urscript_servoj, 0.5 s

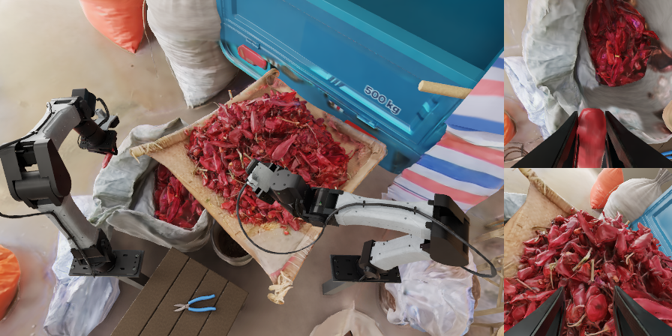R joints 69 78 50 -2 30 -17, 220 -55 690, 74 53 -42, 67 -55 50, 45. L joints 9 104 81 -63 5 13, 348 442 572, 8 -8 -99, -7 -99 7, 26. Camera -193 -25 1428, 50 -1 -87, 2 -100 3
servoj([1.2091, 1.3576, 0.8764, -0.0267, 0.5235, -0.3050]) # right
rq_move(137) # right
servoj([0.1628, 1.8130, 1.4124, -1.0992, 0.0957, 0.2330]) # left
rq_move(188) # left

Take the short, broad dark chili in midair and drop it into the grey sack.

servoj([1.2136, 1.4050, 0.9539, -0.1585, 0.5824, -0.0474]) # right
servoj([0.2620, 1.9272, 1.3100, -0.9013, 0.1251, 0.3017]) # left
rq_move(192) # left
